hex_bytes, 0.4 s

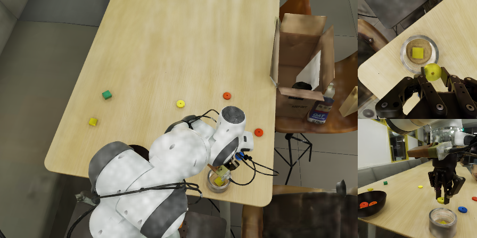R 153 1202 536, -2 100 -1, -68 0 73, 36. Camera 1297, 0 85 52, 100 0 0

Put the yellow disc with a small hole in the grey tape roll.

8327A6A778077FE846FFF
